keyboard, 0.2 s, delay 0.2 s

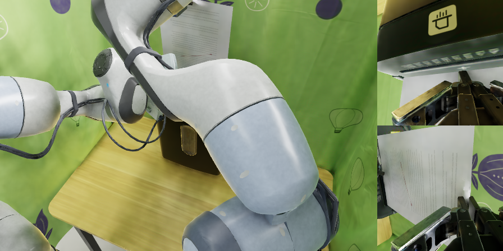R -1 291 712, 30 65 70, 25 -76 59, 9. L 4 578 733, 59 61 53, -67 0 74, 0. Camera 1001, 0 72 69, 100 0 0

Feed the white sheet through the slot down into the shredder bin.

R> x9
